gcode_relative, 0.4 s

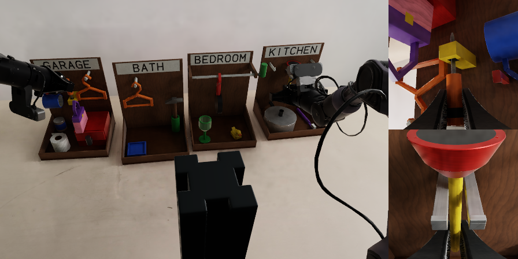R 595 -346 96, 94 6 -34, 7 -100 0, 8. L 539 281 169, 66 -38 -65, 50 87 0, 13. Camera -132 -8 579, 76 -5 -65, -7 -100 0

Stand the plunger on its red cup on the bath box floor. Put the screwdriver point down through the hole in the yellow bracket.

T1 G91 G1 X0.0 Y0.0 Z0.0 A0.0 B0.0 C0.0 S0.0
T2 G91 G1 X-0.3 Y-0.8 Z-10.5 A0.0 B0.0 C0.0 S0.0
